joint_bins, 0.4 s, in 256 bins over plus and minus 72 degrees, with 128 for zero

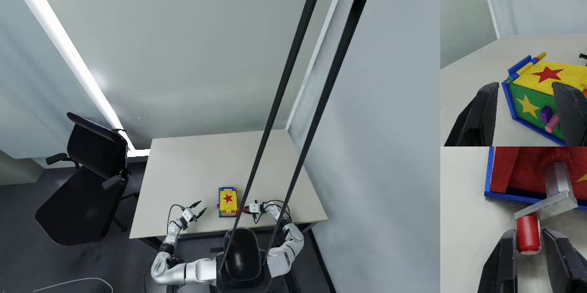R joints -40 -50 43 24 26 -16 53, 305 -93 26, 21 80 -56, 96 -7 26, 17. L joints -6 83 -19 -6 -67 -29 -36, 291 152 190, 60 -80 0, -78 -59 -21, 39. Camera -77 75 1094, 65 -4 -76, -9 -100 -2

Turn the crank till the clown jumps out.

131 120 128 114 132 135 125 41 128 128 128 128 128 128 128 124
